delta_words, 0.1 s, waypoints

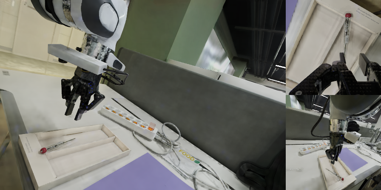R -139 215 397, -3 99 -11, -97 0 23, 30. Camera 336, 8 21 97, 93 -37 0

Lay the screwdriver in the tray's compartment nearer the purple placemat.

R left 3 down 42 away 8 tipaway 0
